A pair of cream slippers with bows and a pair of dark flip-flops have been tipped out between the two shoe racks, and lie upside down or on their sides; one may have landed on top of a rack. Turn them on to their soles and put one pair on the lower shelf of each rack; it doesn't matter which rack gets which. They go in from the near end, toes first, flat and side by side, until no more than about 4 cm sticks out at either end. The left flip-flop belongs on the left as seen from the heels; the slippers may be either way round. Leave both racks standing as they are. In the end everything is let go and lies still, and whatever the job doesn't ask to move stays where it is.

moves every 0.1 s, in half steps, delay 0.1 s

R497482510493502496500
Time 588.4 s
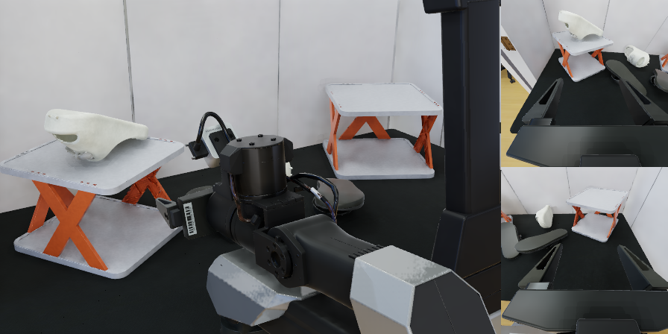C522 R619584509448521583585505552095 L478580425449516585585495552095

R494464522487504495500
R487438546478508489500
R480428560473508486500
R473436568473508486500
R468452562476504490500
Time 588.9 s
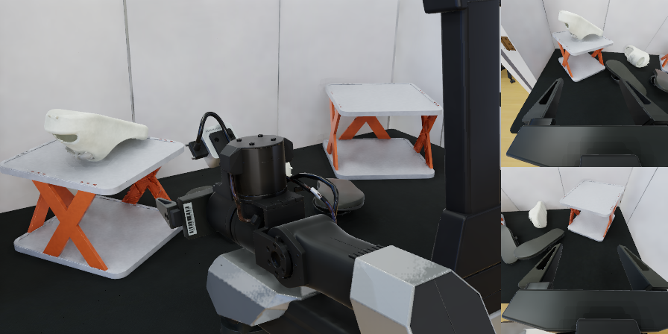C522 R617573517454537581588506547095 L478580425449516585585495552095

R472462563478508489500
R483474544488506493500
R473482542488502493500
R468486553484502493500
R454482566482500491500
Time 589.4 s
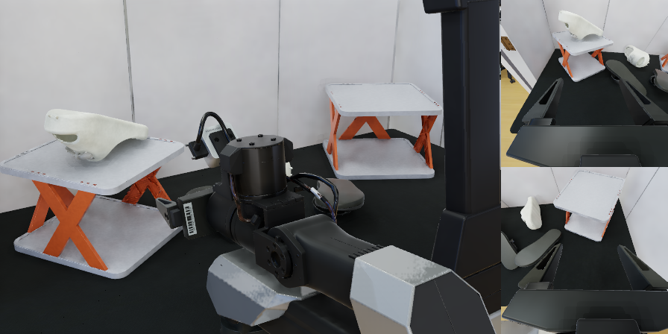C522 R611566529461552576590506543095 L478580425449516585585495552095

R475490546488504493500
R466498538490498494500
R452500541487496495500
R439502552484494493500
R461504535490496494500
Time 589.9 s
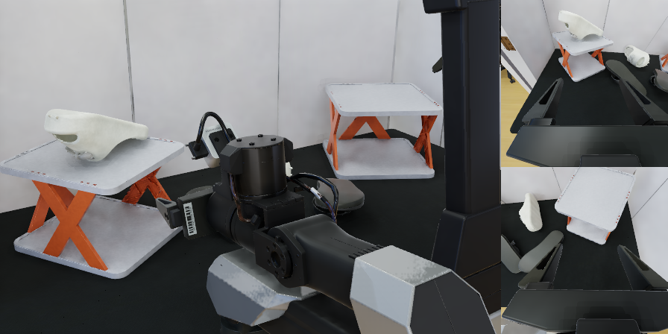C522 R601565540463563568590506543095 L478580425449516585585495552095

R458508528491496495500
R444512527490494494500
R427516533486490492500
R452514522490492494500
R450514517491492495500
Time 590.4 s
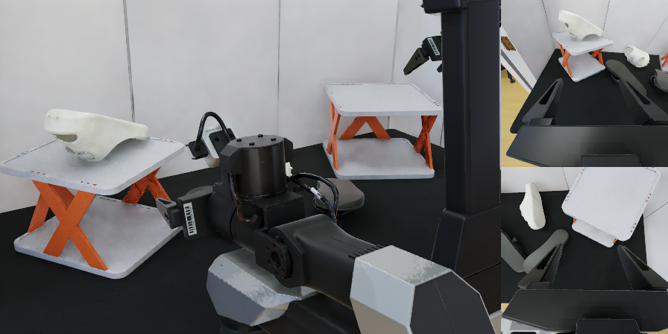C522 R589568547464572560588505547095 L478580425449516585585495552095

R441518514491492495500
R424526518490490494500
R449522511491492495500
R450520505493492496500
R441522502494492494500
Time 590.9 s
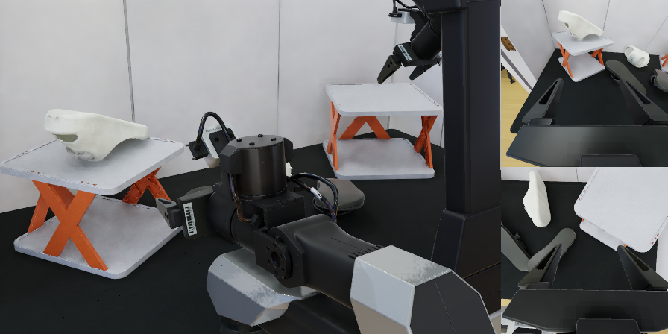C522 R577572549463578551585505553095 L478580425449516585585495552095

R427530501492488493500
R449526500494492494500
R451524496494492494500
R442526491494492494500
R428534488494488494500
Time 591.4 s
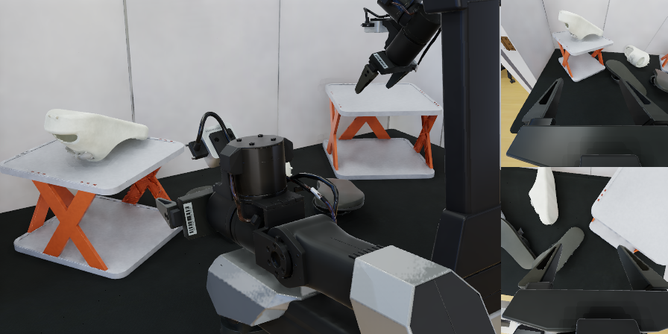C522 R564578549463582545581504559095 L478580425449516585585495552095

R452528490494492494500
R454524487496492495500
R446526482496492495500
R432534473494488494500
R453528481496492495500
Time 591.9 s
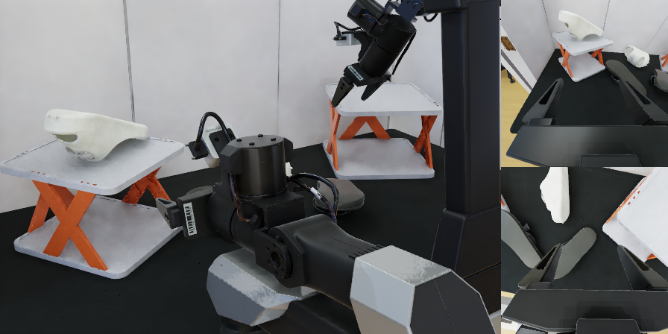C522 R550584545464585538576503565095 L478580425449516585585495552095

R457524479498492496500
R450526470498490496500
R439532461496488495500
R460528474497492493500
R462524470498492496500
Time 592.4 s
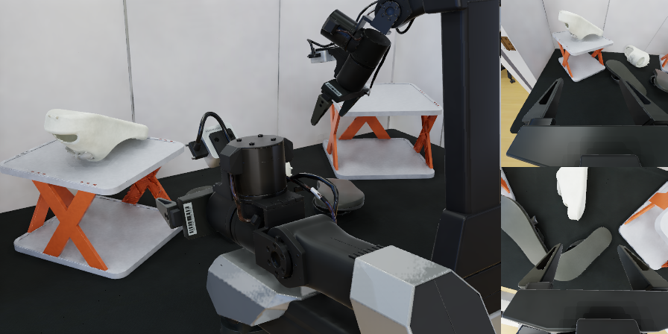C522 R539591537465588532570502571095 L478580425449516585585495552095

R455526462498490496500
R445530451498488496500
R462526466499492495500
R466522463499490497500
R461522456499490497500
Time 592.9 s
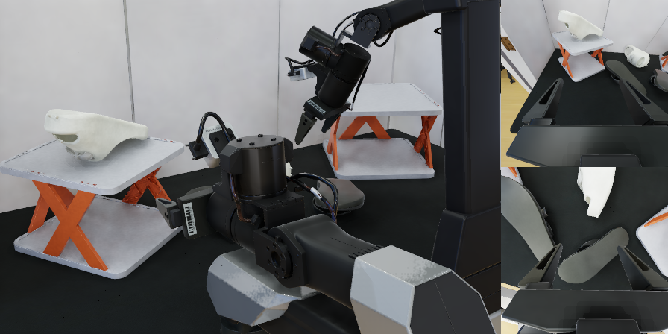C522 R530597528466590527564501577095 L478580425449516585585495552095

R455526443499488497500
R468522460499492497500
R472520458499490497500
R467518450499490497500
R462520435499488497500
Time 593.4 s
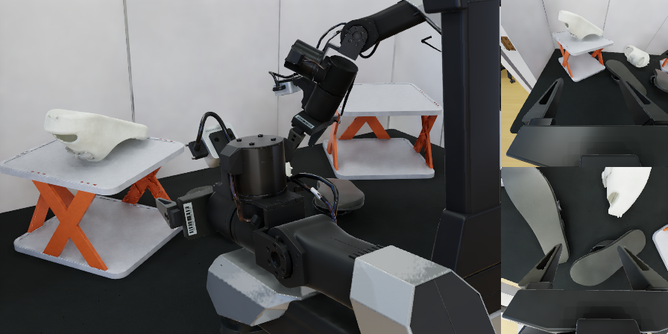C522 R522602518465591524558500582095 L478580425449516585585495552095

R475520452499490497500
R477518453499490497500
R474518445501490498500
R469516435500488500500
R480516455500492500500
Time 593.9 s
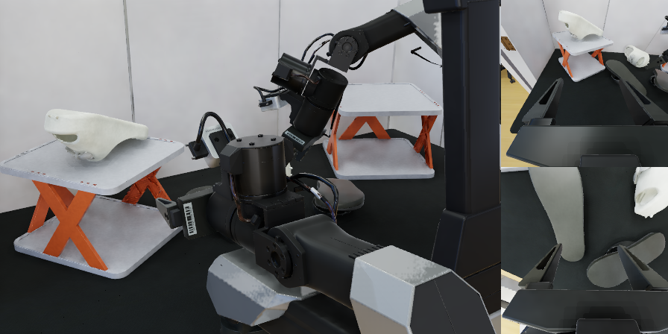C522 R516605504465592520550500587095 L478580425449516585585495552095

R483520474500494500500
R483526478
R484530476501496498500
R486526477501494498500
R488514488
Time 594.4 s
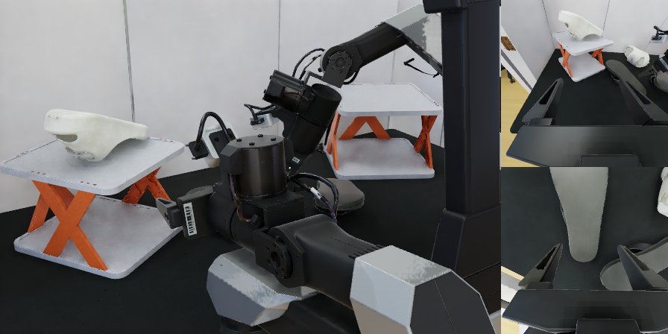C522 R513611497466592518545499589095 L478580425449516585585495552095

R489512496
R491514499
R491518499
R493518500
R495520501
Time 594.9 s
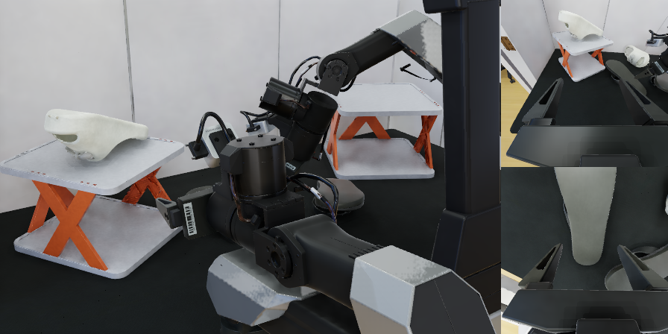C522 R511614496465592518545500589095 L478580425449516585585495552095

R495520501
R496516502
R499510502
R499504502
hold
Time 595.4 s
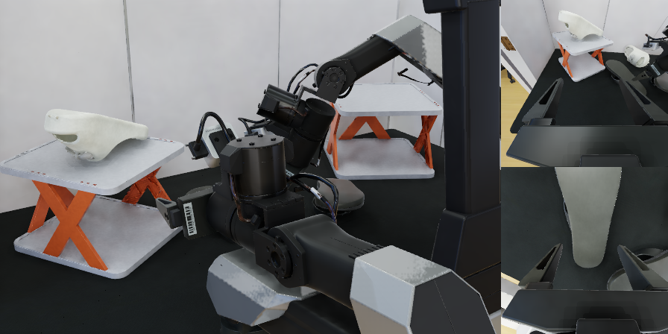C522 R510616495465592518544499590095 L478580425449516585585495552095

hold
hold
hold
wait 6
R495512504
R490524506
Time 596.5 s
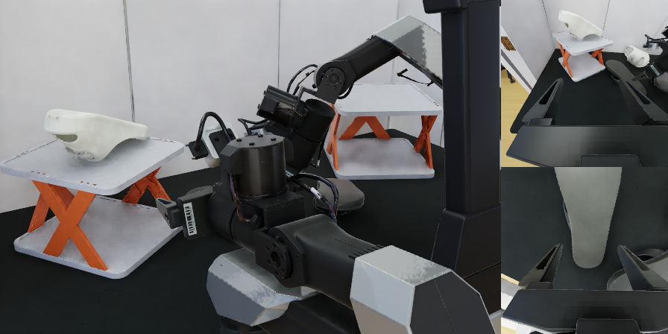C522 R510617495465592518544499590095 L478580425449516585585495552095

R485540510
R484544511503498499500
R489532507
R492526505
R491522504
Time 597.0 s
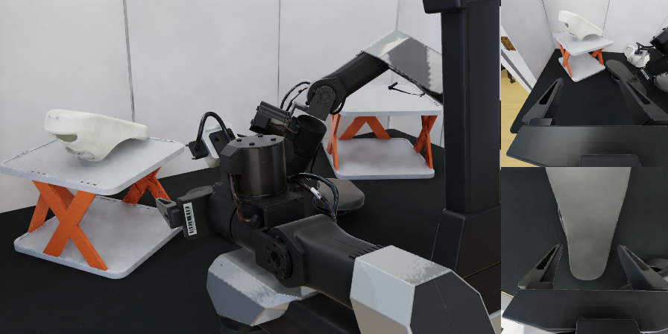C522 R506625497465592519544498590095 L478580425449516585585495552095

R490524506
R493522503
R495514501
R495512501
R493512503
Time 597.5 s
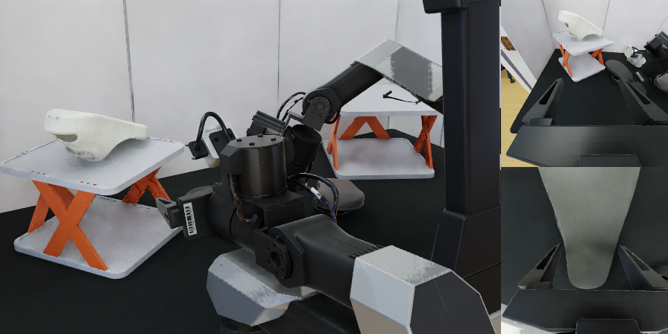C522 R505629498465592520544497590095 L478580425449516585585495552095

R496514502
R496514502
R497508501
hold
hold
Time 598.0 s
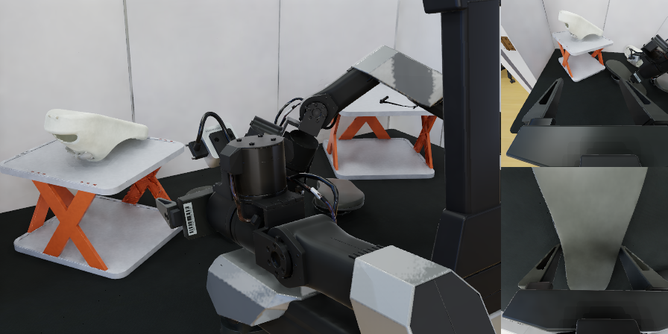C522 R504632499465592520544497590095 L478580425449516585585495552095

hold
R501498498497500501460 L493486503500496493500
R500500500497500501460 L486470508498492485500
R500498500500500500460 L474452517496488475500
R500500500500500500460 L467446524495484469500
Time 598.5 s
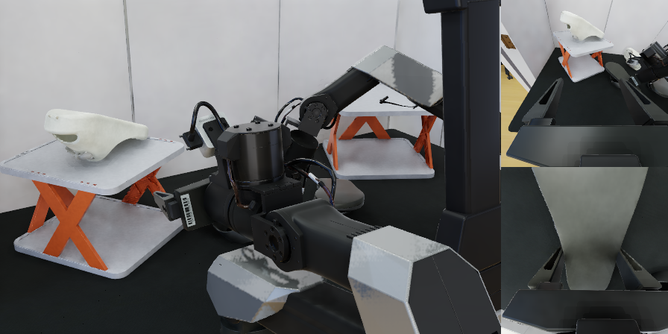C522 R503632499465592519544498590079 L476576426447518583583488555095

R500500500500500500460 L479466520493492480500
R500500500500500500460 L472470523493488480500
L465464531496482472500
L471466529496486479500
R502488489 L463476531494484478500
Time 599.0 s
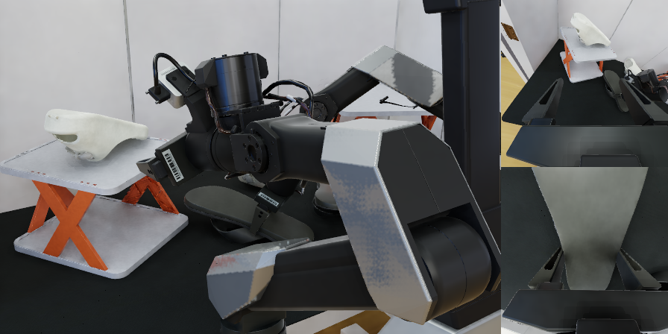C522 R503632499465592519544498590078 L470565431443530576572473564095

R502476478 L459476538498482473500
R501478479 L465478535498486480500
R494460466498500503490 L467486541496486479500
R496444460495504504490 L465484551499484474500
R493448465496502507490 L474486547498492480500
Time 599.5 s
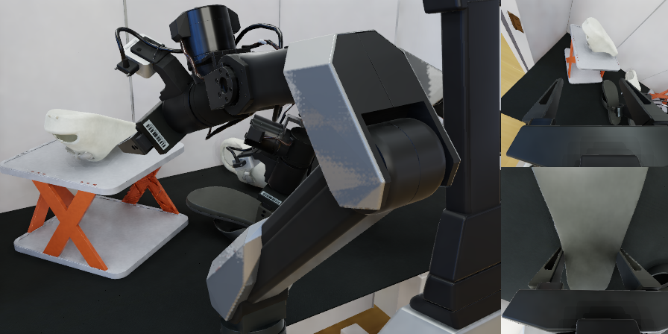C522 R505629495467593518544499590078 L461559439439541568555459573095

R493450473492502509490 L489498554497498482500
R500454477486506508490 L502500567500502477500
R500460481486506508490 L511498567501508479500
R498464487483506509490 L523502563499512483500
R501468491480506509490 L538504562500516481500
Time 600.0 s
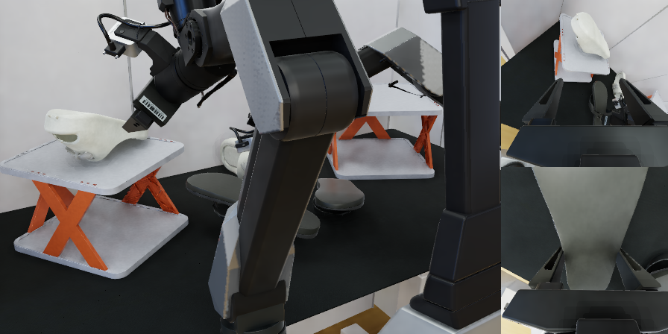C522 R505619489463592510548509587078 L460557452447550568546450573095

R502466497478508510490 L548502568501520482500
R501474503486508508490 L530504543499512490500
R500476504486508508490 L537504536499514490500
R501474498480508509490 L552502538501516487500
R502470501478508510490 L565498548502520485500
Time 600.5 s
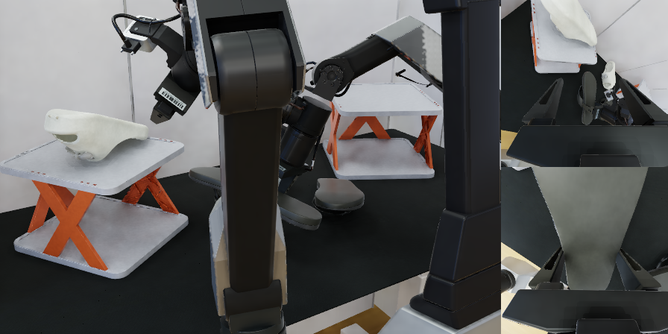C522 R506615487459591497551526582078 L470557464462554575548442566095

R500474504486506508490 L543502533499514490500
R501474503486508508490 L547502526500514488500
R501470498478510510490 L561500522502516485500
R503468499478510510490 L567498524505518484500
R502462504474512512490 L567500512504512477500
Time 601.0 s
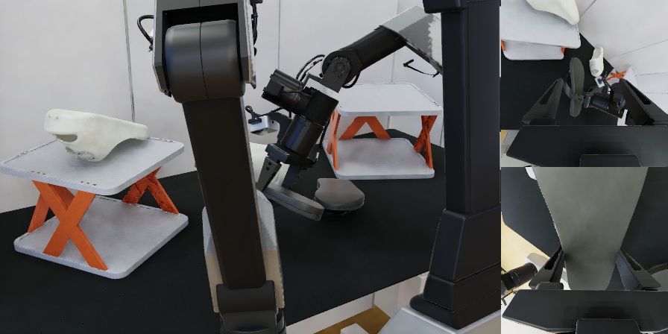C522 R507610487453587485555542573078 L483556471478556580548435558095

R503456499468512514490 L568500503506506471500
R505454503466514515490 L565500492506502466500
R505454503466514515490 L559502484507500465500
R506454501466514515490 L553504481508498463500
R506456501467514516490 L552502480508496463500
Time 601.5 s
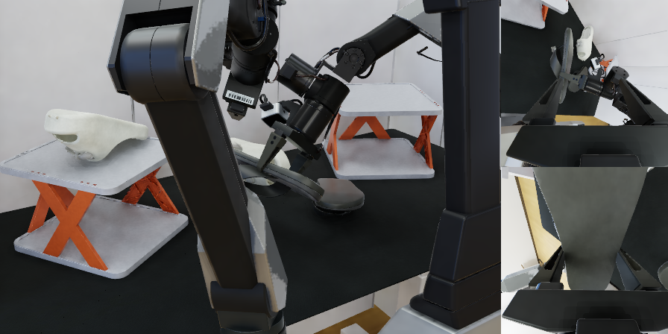C522 R508601486442575467556566550078 L498557470495555583528421554095

R506454501467514516490 L553502478508496463500
R506454501466514515490 L553500478508498463500
R506454501466514515490 L553500478508498463500
R506456501466512515490 L553500478508496463500
R509456501466512515490 L554502479508498463500
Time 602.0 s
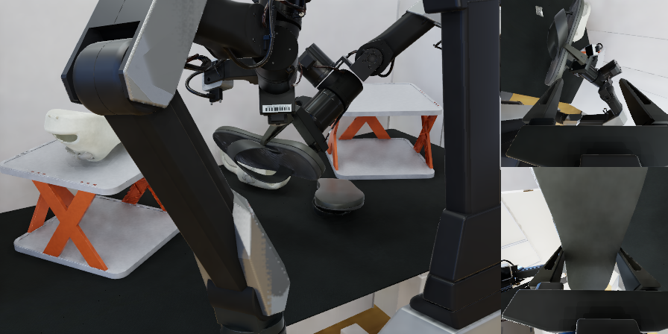C522 R509591485430555454553583520078 L510557466507549587495413549095

R509456501466514515490 L554504479508500463500
R509456501467514516490 L542504483506498471500
R507454500466512517490 L533504484505500480500
R508456498467512516490 L520502491504500489500
R507462500473510514490 L508502495
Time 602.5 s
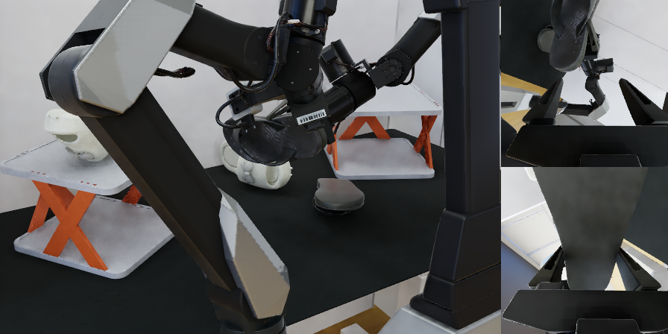C522 R511582485419532450544589486078 L520557462516541590471415544095

R507470500481508512490
R505474499483506509490
R504476498484506507490
R503474499486504508490
R503476499488504509490
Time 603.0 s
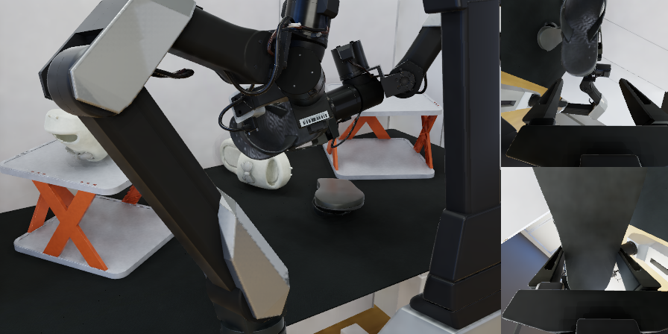C522 R512577485414518452537587467078 L520557462516540590471415543095

R504476498488504509490
R504476498486506508490
R504482498491504507490
R504486498
R502488497
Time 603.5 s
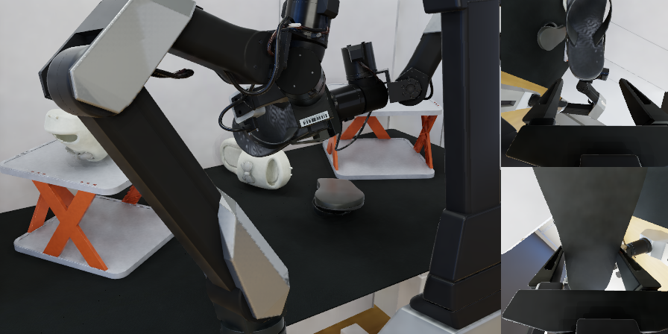C522 R512574486412509454532585457078 L520558462516540590471415543095

R499488497
R499490497
R499490497
R499492497
R499494497
hold
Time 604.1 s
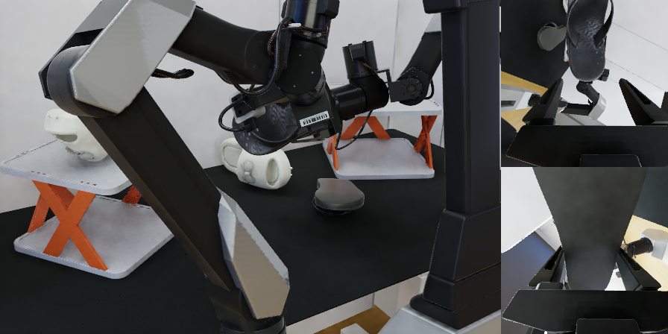C522 R512573485412508454531585457078 L520558462516540590471415543095

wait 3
L506506510497502501500
L508514521
L509522536
L509526540
L506524529495498504500
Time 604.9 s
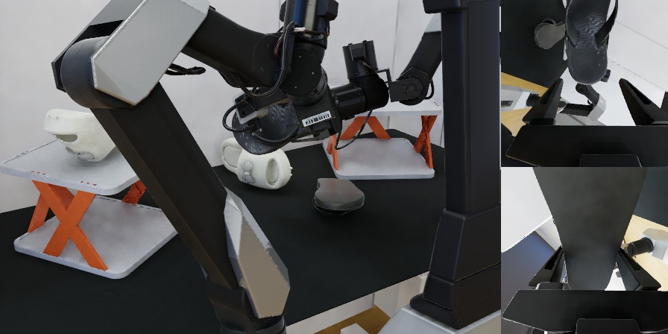C522 R512573485412508453530585457078 L522559466518540590470415543095

L504520525
L506514525
L504512525
L502512520
L501510514
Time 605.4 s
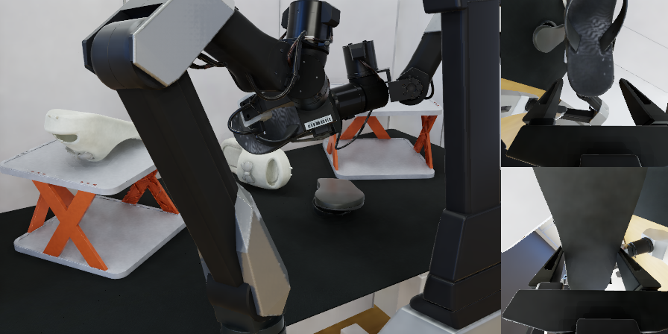C522 R512573485412508454530585457078 L523562472517541590471415544095

L502510513
L502510515
L502510515
L502510513
L500506507
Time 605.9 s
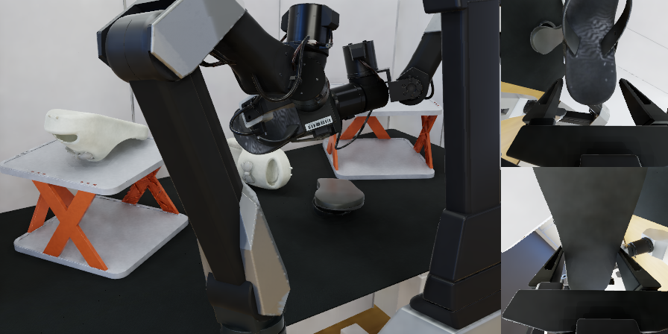C522 R512573485412508454530585457078 L524564475517541590471415544095

L500504504
hold
hold
hold
L502502501500500500460
L500500500500500500460
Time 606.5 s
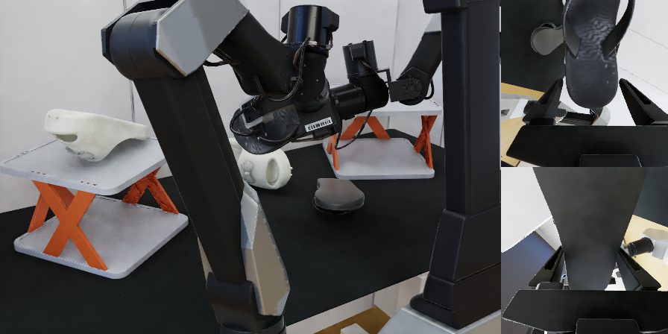C522 R512573485412508454530585457078 L524564475517542589471415545088

L500500500500500500460
L500500500500500500460
L500500500500500500460
L500502500500500500460
hold
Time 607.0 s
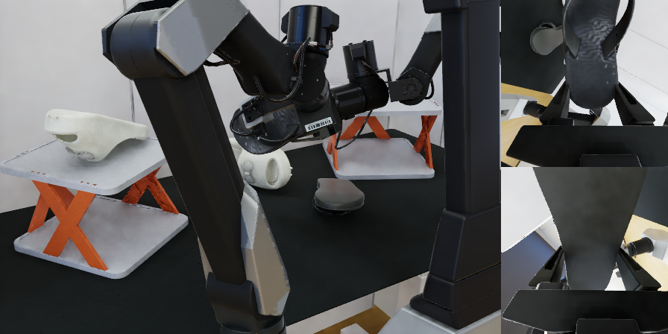C522 R512573485412508453530585457078 L524564476516541590471415545066

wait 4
R502500501500500500518
R500500500500500500518
R500500500498500499515
R500504500 L500496500
R500504500 L500494500
